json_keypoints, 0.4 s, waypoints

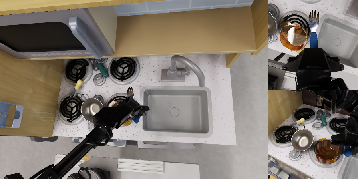R 226 -137 174, 8 2 -100, 35 -94 1, 24. Camera 151 -249 767, 25 19 -95, 6 -98 -18
{"arm": {"points": [216.0, -139.2, 293.2, 218.5, -116.5, 173.3, 233.6, -157.6, 173.9]}}

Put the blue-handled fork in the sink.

{"arm": {"points": [212.7, -229.0, 236.8, 231.9, -227.6, 117.9, 226.5, -246.8, 118.5]}}
